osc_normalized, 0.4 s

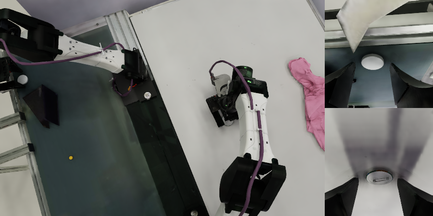R 240 30 17, -2 -1 -100, 100 2 -2, 66. L -427 457 17, -5 0 -100, 10 100 -1, 59. Camera -28 -3 814, 8 19 -98, 93 -37 0

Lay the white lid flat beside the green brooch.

[0.004, 0.006, 0.005, 0.004, -0.003, 0.000, -0.50, -0.001, 0.000, 0.002, 0.000, 0.000, 0.000, -0.36]
